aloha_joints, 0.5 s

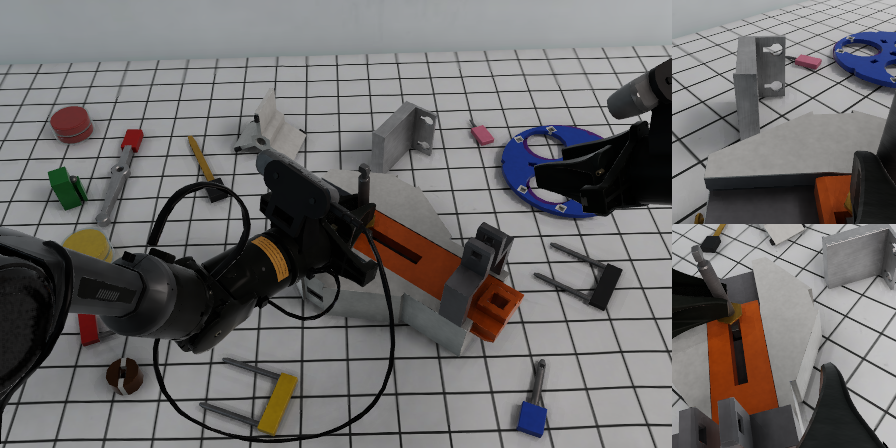R joints 0 92 -56 76 39 -90, 409 -153 180, 56 63 -53, 65 -74 -19, 41. L joints -25 118 -52 24 -46 -11, 440 28 92, 70 -66 -26, -69 -73 0, 12. Camera 17 48 581, 64 1 -77, -1 -100 -2
[-0.438, 2.052, -0.903, 0.424, -0.808, -0.186, 0.12, 0.003, 1.614, -0.980, 1.323, 0.675, -1.568, 0.41]

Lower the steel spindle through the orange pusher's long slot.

[-0.440, 2.098, -0.899, 0.399, -0.853, -0.149, 0.05, 0.003, 1.614, -0.980, 1.323, 0.675, -1.568, 0.41]
